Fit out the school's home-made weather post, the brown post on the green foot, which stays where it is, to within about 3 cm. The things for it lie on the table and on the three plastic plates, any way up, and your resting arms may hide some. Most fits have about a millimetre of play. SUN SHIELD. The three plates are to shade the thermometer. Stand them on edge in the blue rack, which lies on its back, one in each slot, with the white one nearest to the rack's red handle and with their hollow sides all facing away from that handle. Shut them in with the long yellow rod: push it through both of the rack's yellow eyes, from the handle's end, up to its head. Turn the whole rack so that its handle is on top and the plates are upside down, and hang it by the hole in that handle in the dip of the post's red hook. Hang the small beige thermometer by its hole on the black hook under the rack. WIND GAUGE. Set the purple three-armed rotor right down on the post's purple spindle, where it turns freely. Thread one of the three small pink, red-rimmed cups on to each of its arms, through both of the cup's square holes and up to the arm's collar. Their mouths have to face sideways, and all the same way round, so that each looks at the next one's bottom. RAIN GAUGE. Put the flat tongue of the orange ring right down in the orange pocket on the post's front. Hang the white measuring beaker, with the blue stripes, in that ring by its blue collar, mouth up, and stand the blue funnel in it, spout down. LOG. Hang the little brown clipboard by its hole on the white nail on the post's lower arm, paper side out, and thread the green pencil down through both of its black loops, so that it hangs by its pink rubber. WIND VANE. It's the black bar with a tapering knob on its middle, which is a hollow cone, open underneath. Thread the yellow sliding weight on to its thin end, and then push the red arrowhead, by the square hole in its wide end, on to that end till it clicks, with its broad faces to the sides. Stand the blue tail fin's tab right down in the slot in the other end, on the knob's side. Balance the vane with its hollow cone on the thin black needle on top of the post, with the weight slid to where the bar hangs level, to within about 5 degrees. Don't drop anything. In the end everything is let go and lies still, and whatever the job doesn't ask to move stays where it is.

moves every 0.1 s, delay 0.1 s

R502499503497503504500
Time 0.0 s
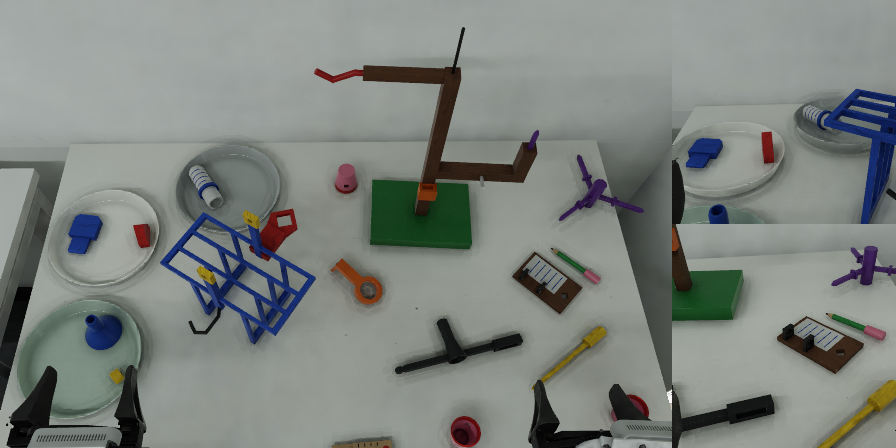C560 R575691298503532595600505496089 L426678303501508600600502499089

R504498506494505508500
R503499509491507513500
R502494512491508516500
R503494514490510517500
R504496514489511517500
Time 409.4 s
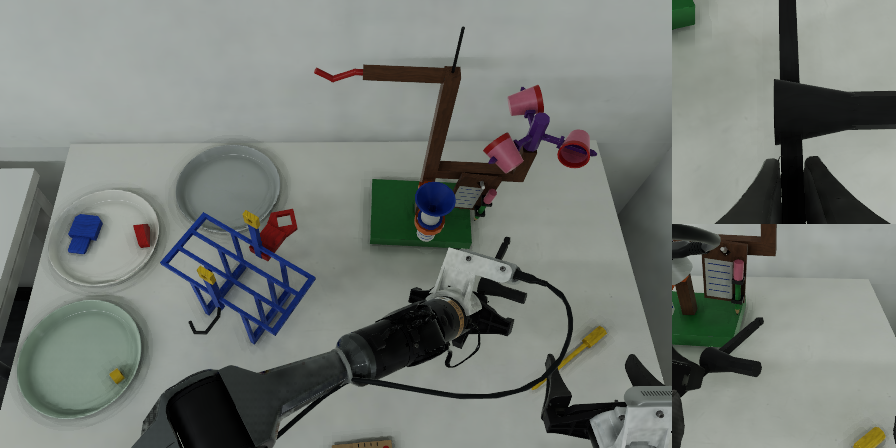C560 R575675302502534594600498499087 L552706333552573545583469454009

R478484506510492510494 L485471483482490491492
R477481508511491512494 L484467482482491491492
R481486507509493510500 L487473484485493492492
R483488506508493510488 L487474483486496493492
R483489505508493510489 L486474481486497493492
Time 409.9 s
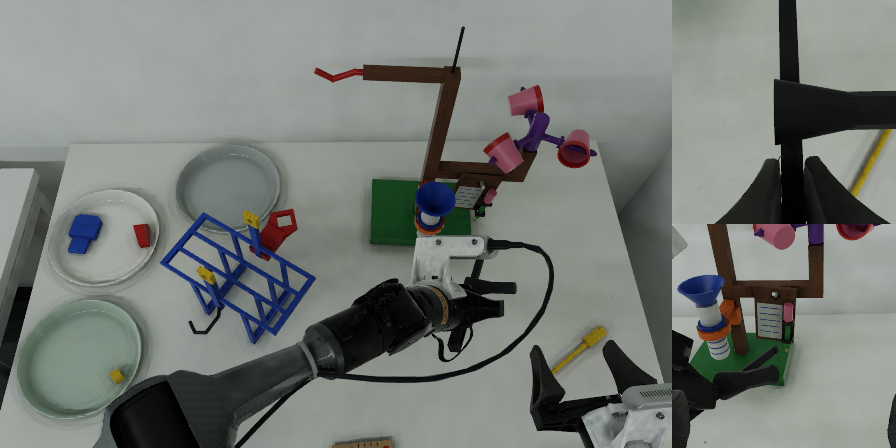C560 R567669304488522597599509510080 L545693327553577536585453475009

R482488504508493510494 L485472479486497493492
R482486504508493511488 L485470479486497492492
R482485503508493512488 L485470478486498491492
R482485503507493512493 L486472478485498491492
R482486502507493512487 L486473478485498491492
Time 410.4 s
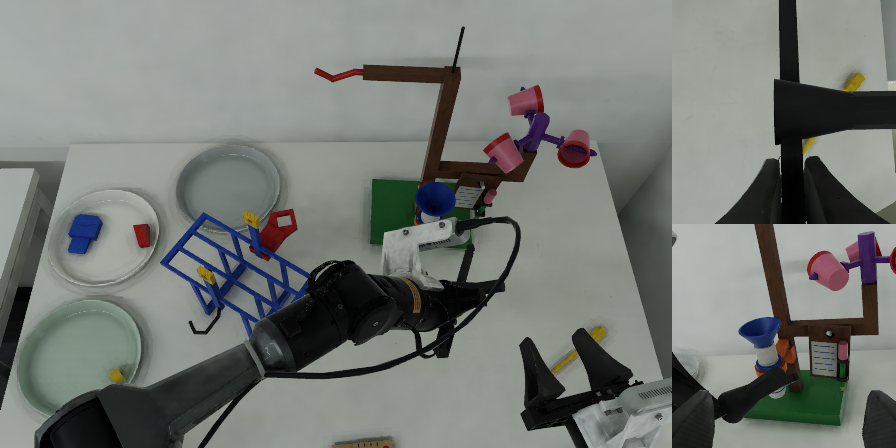C560 R559662305475508596595519523061 L537678320559577526581442488009

R482486502507492512488 L487473478485498490492
R483486501506493512494 L487474478485498490492
R483486500505492512488 L488474478485498489492
R484486500505492512488 L489474477484497488492
R484487500505492512493 L490474478484497488492
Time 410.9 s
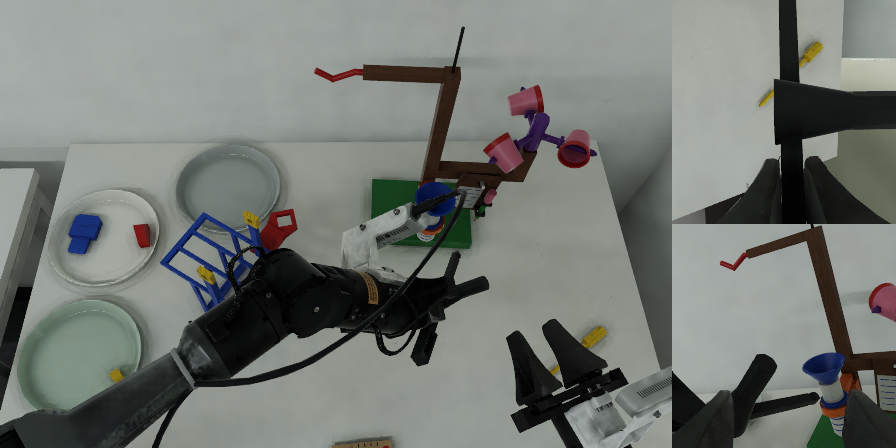C560 R552656305462494592587531538042 L528663312567572517573432501009

R484487499504492512495 L491474478483497488492
R484486499504491512500 L491474478483496487492
R485487498503491512500 L492476479483497487492
R482481497504489513500 L492474479483496486492
R479475495506487514500 L491471478482497485492
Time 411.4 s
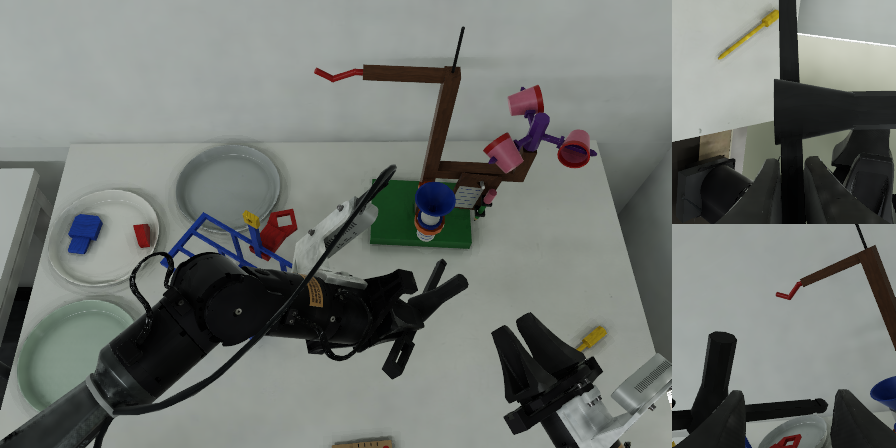C560 R545649304453482586575543550035 L520648303577563511561422515009

R476473494506484515500 L495475483483497486492
R474472492506483516500 L499480489485497488492
R477477493505484513500 L506492496487498492492
R483482494504489509500 L511502500489500495492
R489486496503492507500 L514508501491501497492
